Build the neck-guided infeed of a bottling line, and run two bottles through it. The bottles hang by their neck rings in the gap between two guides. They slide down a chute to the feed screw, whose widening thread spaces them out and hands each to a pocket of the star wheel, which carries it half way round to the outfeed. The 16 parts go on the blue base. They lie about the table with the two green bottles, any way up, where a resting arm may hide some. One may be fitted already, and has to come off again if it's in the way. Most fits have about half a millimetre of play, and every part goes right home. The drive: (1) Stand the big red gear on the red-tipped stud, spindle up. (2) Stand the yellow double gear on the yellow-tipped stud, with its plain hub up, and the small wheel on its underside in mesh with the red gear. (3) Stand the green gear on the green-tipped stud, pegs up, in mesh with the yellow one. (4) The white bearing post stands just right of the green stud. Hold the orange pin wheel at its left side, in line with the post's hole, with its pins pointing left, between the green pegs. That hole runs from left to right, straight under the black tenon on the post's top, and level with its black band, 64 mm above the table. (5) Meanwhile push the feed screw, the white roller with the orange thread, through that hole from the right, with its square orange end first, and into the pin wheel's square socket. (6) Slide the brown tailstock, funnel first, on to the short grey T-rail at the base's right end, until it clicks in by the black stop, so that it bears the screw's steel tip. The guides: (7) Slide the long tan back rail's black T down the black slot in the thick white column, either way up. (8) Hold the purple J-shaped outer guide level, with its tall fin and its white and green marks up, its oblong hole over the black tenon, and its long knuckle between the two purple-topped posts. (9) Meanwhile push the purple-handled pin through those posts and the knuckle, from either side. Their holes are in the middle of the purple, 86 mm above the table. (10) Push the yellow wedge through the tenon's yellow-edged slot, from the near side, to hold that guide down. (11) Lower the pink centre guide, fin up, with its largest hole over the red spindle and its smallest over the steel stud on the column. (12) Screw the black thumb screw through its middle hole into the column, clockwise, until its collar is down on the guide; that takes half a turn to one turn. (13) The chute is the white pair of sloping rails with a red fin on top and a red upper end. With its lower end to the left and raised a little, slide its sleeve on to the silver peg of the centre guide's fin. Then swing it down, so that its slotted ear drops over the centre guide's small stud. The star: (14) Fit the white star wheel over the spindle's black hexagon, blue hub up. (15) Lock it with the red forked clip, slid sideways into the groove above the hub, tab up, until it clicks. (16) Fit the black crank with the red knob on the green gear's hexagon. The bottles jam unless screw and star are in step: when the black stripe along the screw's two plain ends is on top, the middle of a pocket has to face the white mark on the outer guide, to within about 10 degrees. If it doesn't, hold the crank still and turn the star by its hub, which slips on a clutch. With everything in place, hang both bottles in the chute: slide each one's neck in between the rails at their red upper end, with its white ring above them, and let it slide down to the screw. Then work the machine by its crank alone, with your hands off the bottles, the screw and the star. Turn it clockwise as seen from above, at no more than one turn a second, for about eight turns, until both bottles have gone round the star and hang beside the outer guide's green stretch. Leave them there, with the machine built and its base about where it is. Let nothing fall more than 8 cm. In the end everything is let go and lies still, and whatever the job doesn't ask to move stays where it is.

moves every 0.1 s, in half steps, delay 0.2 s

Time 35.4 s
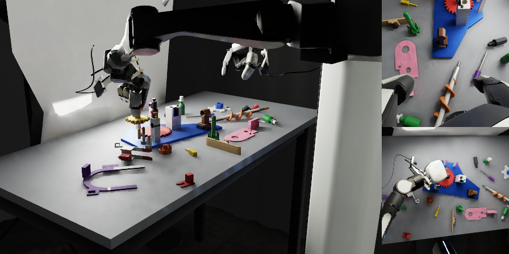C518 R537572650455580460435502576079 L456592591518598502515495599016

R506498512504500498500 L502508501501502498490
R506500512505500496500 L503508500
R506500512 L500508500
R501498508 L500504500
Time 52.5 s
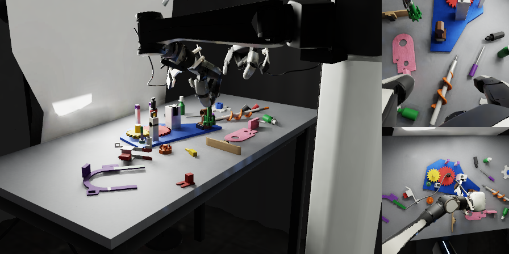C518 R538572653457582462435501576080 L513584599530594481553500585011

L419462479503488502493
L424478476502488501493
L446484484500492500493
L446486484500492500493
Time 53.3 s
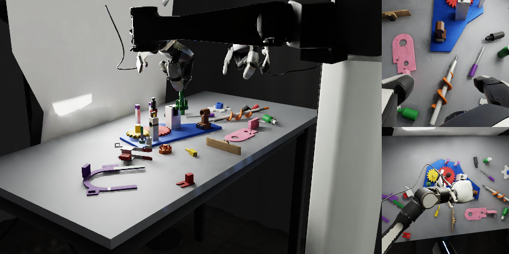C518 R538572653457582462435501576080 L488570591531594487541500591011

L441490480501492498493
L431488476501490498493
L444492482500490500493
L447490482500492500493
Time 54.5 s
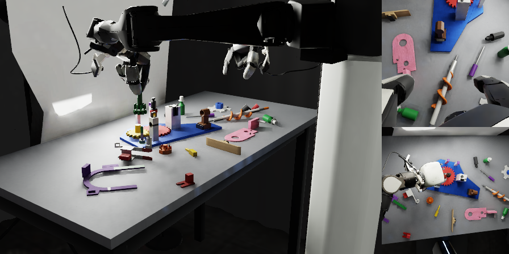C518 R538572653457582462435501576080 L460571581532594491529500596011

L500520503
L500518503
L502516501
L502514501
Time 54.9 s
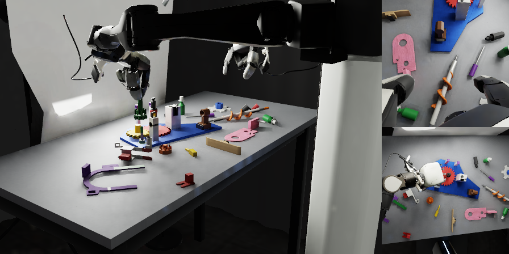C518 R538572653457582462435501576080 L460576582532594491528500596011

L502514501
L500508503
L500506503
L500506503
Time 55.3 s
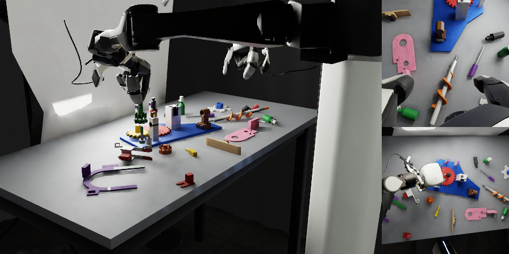C518 R538572653457582462435501576080 L460579581532594491528500596011

L502508501
L500506500
hold
hold
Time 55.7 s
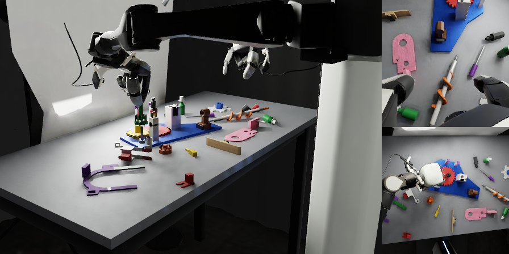C518 R538572653457582462435501576080 L460580581532594491528500596011

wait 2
L500506503
L500512503502500497493
L502512501
L501514498
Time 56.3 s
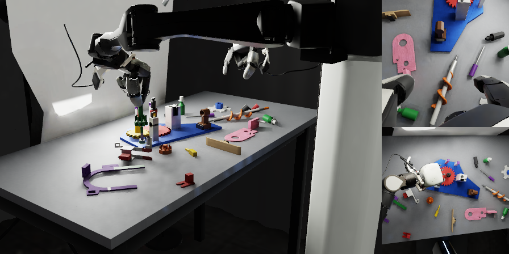C518 R538572653457582462435501576080 L460581582533594492528499596011

L500514500
L500514500
L500514500
L501514498
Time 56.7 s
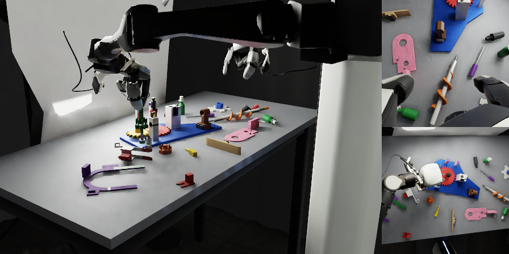C518 R538572653457582462435501576080 L460584582534594492528498596011

L501512498500502500493
L501512498500508500493
L500514497500512500493
L498514499500512500493
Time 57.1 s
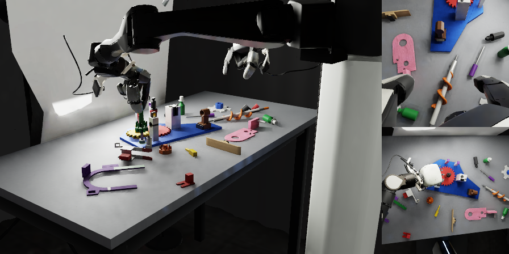C518 R538572653457582462435501576080 L460586582534594492529498596011

L500514500498512499493
L500516500498514499493
L500514500500512500493
L501514498500510500493
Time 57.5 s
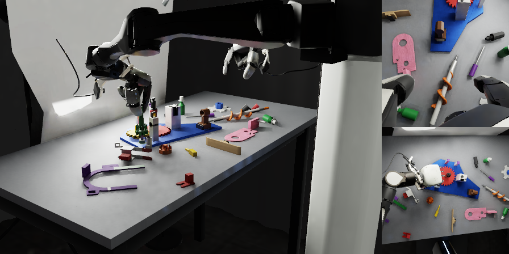C518 R538572653457582462435501576080 L460589582533594489539498592011

L501514498500510500493
L500512500498510499493
L500514500498508499493
L500516500
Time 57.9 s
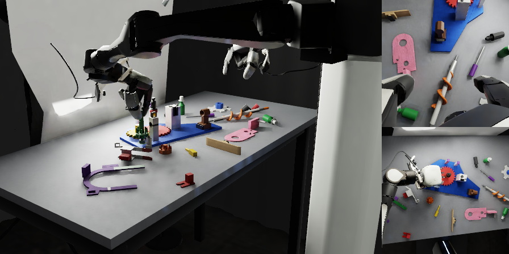C518 R538572653457582462435501576080 L460591582532594487544497590011

L500518500499504502493
L500516500
L500510500
L500504500
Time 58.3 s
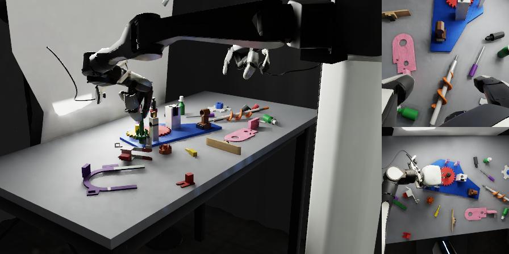C518 R538572653457582462435501576080 L460593582532594486548497588011

L498504499
L498504499
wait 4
R482510480503496502500
R464518460507494505500
R451526441508494506489
R444534424508494506489
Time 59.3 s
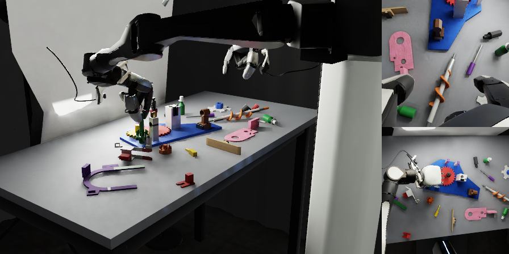C518 R537572654457583466435497576080 L460593582532594486548497588011

R457522440501496506494
R458522441500498503486
R458524446510502500487
R449522437510506497481
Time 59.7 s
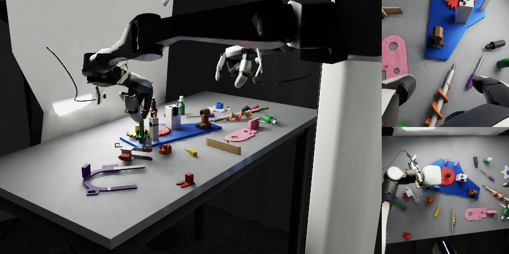C518 R530577645457586472434491574073 L460593582532594486548497588011

R445526425506504495487
R441524421504502491486
R439524423508500486491
R435524422507498480495
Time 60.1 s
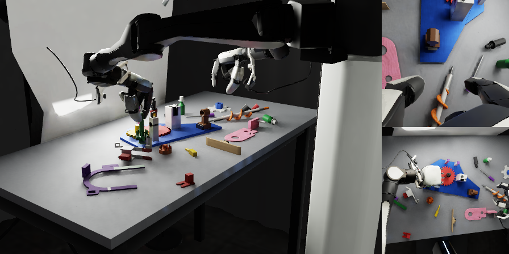C518 R523583638462592487438486577050 L460593582532594486548497588011

R433524421507498476500
R435524422505494476500
R440522428503492478500
R458516446500494486500
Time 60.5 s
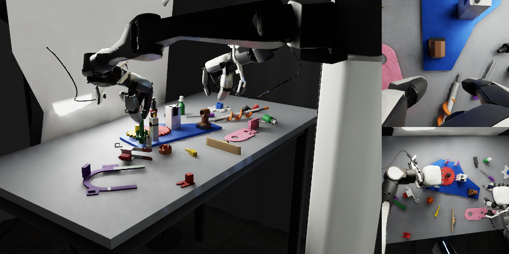C518 R516587630478597495437490577046 L460593582532594486548497588011

R471518462501496488500
R483524476504498483500
R488520486502500487500
R488516486501498491500
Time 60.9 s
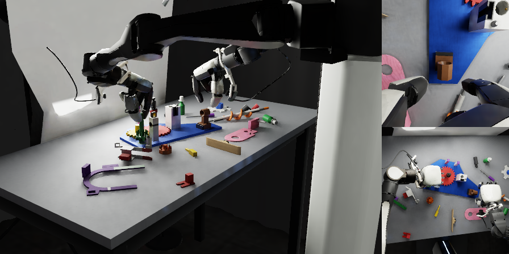C518 R511591624491600497435496575046 L460593582532594486548497588011

R491516489503498490500
R494512491501500491500
R495510489
R494510491
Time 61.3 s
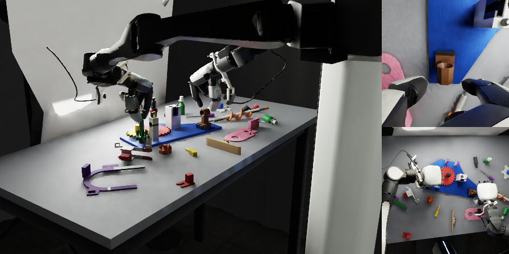C518 R510595623499600500435500576046 L460593582532594486548497588011

R497512493
R500512497
R501512496
R500510497
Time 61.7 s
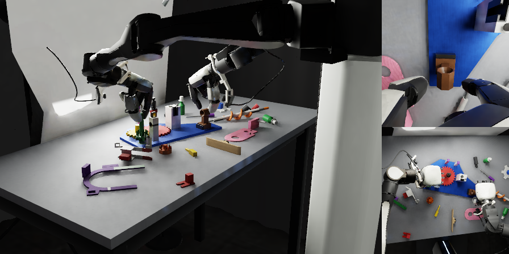C518 R510596622500600500435500576046 L460593582532594486548497588011

R500508497
R500504497
R500502497
hold
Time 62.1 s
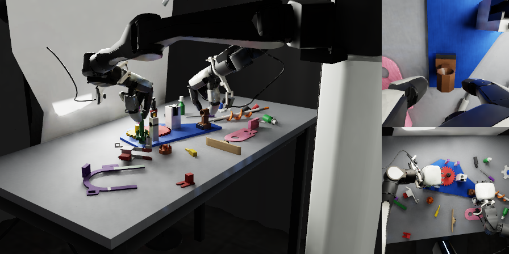C518 R510598623500600500435500576046 L460593582532594486548497588011

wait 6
R500512500
R501524498
R504522498
R502520497
R498516499
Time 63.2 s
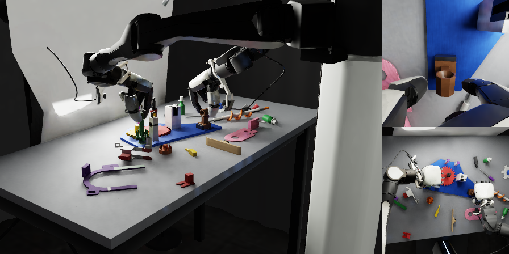C518 R510600622500600500435500576045 L460593582532594486548497588011

R500514500
R501514498
R501514498
R501512498
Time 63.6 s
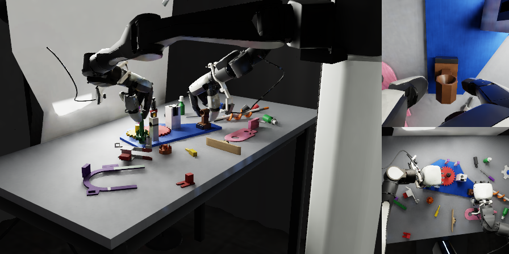C518 R510603622500600500435500576045 L460593582532594486548497588011

R501510498
R500508500
R500508500
R500504500501498498460
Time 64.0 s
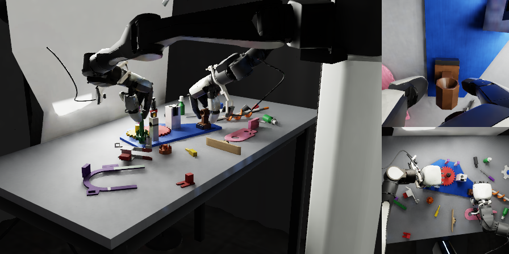C518 R510605622500600500435500576045 L460593582532594486548497588011

R500502500501498498460
R498500499500500500472
R501500498498500499491
R500500497500500500491
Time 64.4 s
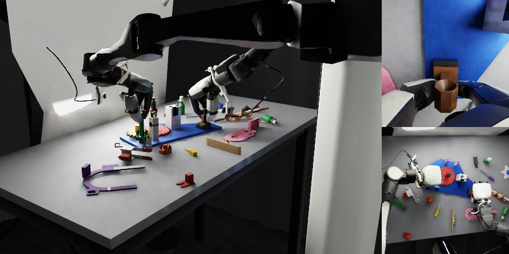C518 R510606623500600500434500575014 L460593582532594486548497588011

R501500498500500500491
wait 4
R500498503502500497491
R503496507505500493491
R504496505505500493491
R508498506505502493491
R513500509505502493491
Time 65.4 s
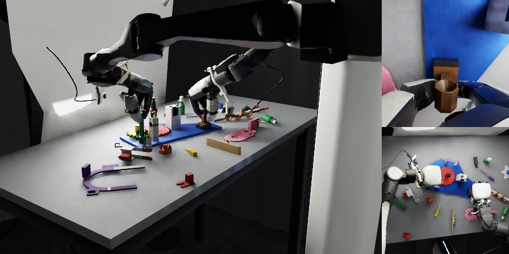C518 R510606623502600502434500575014 L460593582532594486548497588011

R515500513505502493491
R515500513503502495491
R515500513
R517500514
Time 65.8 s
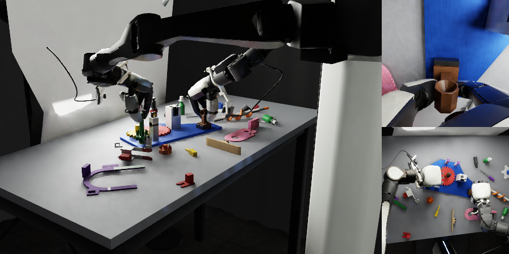C518 R510606623504600503433501574014 L460593582532594486548497588011

R519500518503502500491
R521500519
R519500518
R509500511
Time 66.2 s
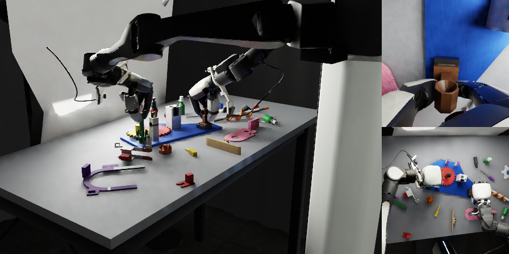C518 R511606623503600502433500574013 L460593582532594486548497588011

R504500508
R504500508
R504500505
R504500505
R504500505
R502500504
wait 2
R507500505
R511500508499500502491
R510500510
R509500509
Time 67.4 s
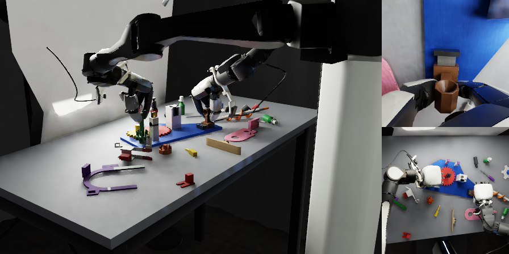C518 R513606625504600503434500575013 L460593582532594486548497588011

R508500506
R505500503
R507500505496500502491
R507500505
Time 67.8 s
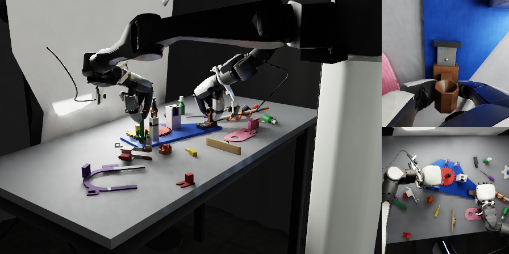C518 R516606627504600503434500575013 L460593582532594486548497588011

R505500503
R508500506
R512500511
R512500511
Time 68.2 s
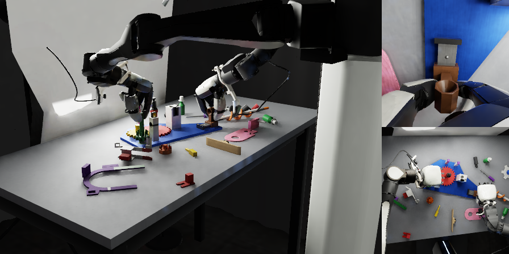C518 R516606627502600502433500574013 L460593582532594486548497588011

R510500510
R510500510
R510500510
R510500510
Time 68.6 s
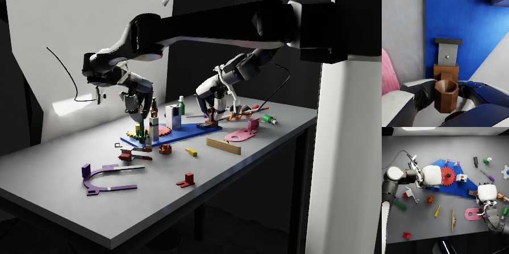C518 R516606627501600501432500574013 L460593582532594486548497588011

R510500510
R510500510
R500500500500500500491
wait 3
R502500504503502495491
R502500504506502492491
R501500498
R501502496
R501502496
R502502497
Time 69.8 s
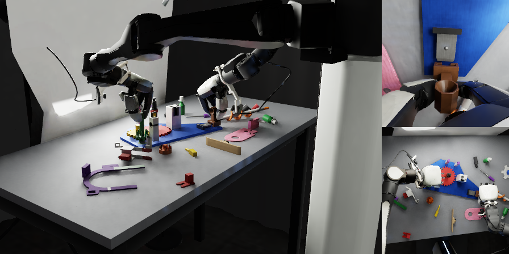C518 R518606629506600505434500575013 L460593582532594486548497588011

R506502499
R504502498
R501502496
R499502494
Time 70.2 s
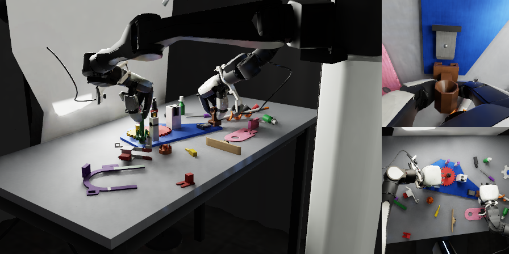C518 R519606630505600504434500575013 L460593582532594486548497588011

R497502493
R497502493
R497502493
R498502496
hold
R498476499 L500502500500500500514
R497450498 L500502500500500500514
R487442476500496503491 L500502500500500500509
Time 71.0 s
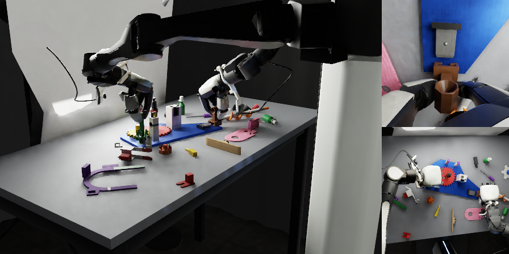C518 R520606630506600505434501575013 L460593582532594486548497588011

R473438462503494507491 L503496500500500497505
R479458461499496504491 L503490500
R475478448499494504491 L502490501
R472492436500492503491 L502494501
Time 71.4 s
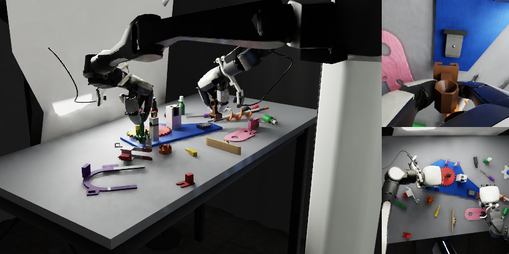C518 R519598625507600504431502573013 L460595582530594485548499588013

R469496419500492503491 L500494503
R475496438499492504491 L500496500
R473496437499492504491
R471498433500492503491
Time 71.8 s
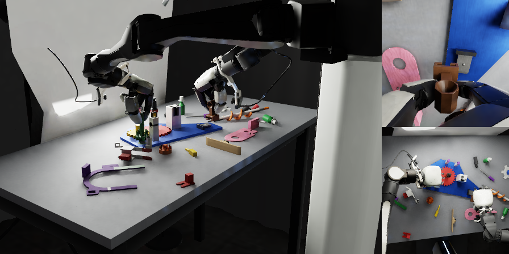C518 R516597615507600504429502570013 L460594582531594485548498587014

R470496435500494503491
R473510434500492503491
R479520446500494503491
R485516462
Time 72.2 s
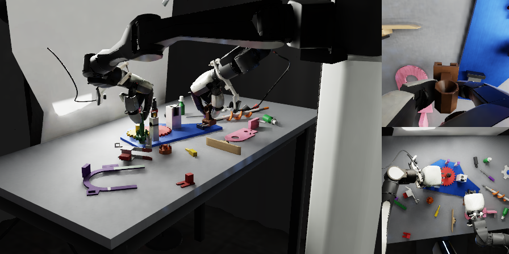C518 R512597604506600504426502567013 L460594582531594485548498588014

R493524478
R493526493502498501491
R496522499
R497520500
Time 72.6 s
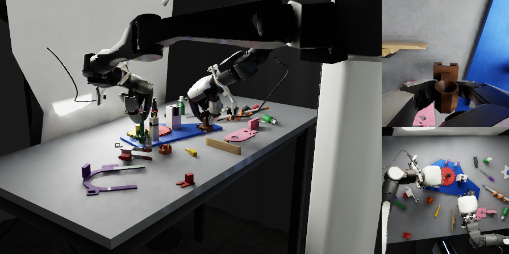C518 R510601598505600504424501565013 L460594582531594485548498588014

R494516501
R494512501
R496510502
R494510501
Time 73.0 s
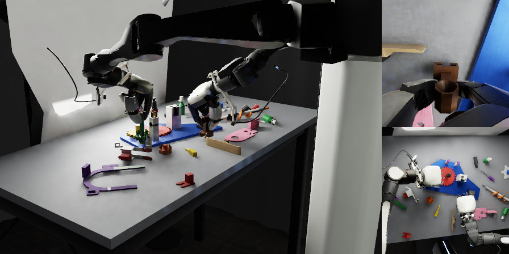C518 R510606598506600505424501565013 L460594582531594485548498588014

R496508502
R494506501
R494504501
R494504501
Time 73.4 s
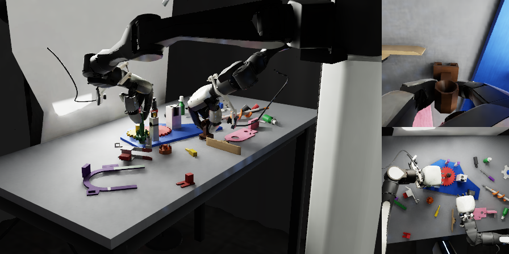C518 R510608598506600505424501565013 L460594582531594485548498588014

R496502502
hold
hold
hold
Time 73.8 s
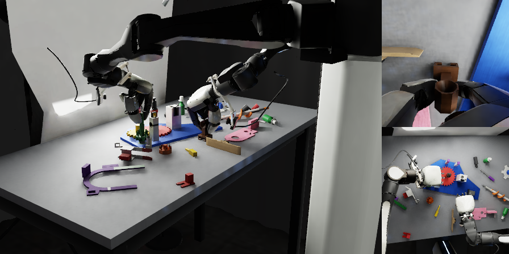C518 R510608598504600505424500565013 L460594582531594485548498588014

R499502502500500500532
R500502503500500500532
R502502501500500500522
R499496502500500500514
R499496502499500502509
R497496500499500502507
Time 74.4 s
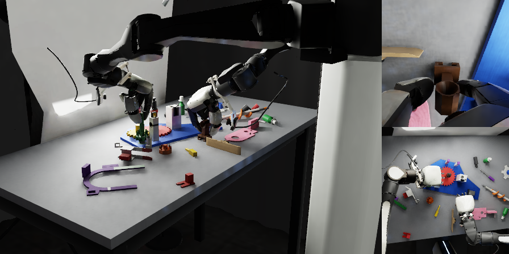C518 R510609598505600505424501565030 L460594582531594485548498588014

R498498499500500500506
R499498502500500500505
R500500500500500500505
hold
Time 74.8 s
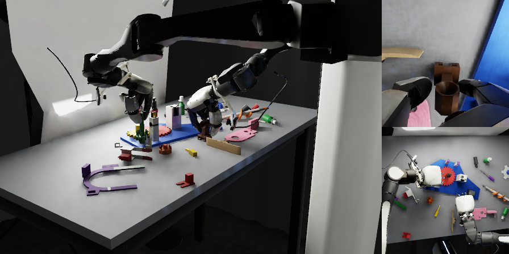C518 R510609598505600505424501565034 L460594582531594485548498588014

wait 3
R500474503
R501450506
R497432505500502507500
R493426507498502513500
R504436515489504522500 L496476502
R513446526482508532500 L492452501
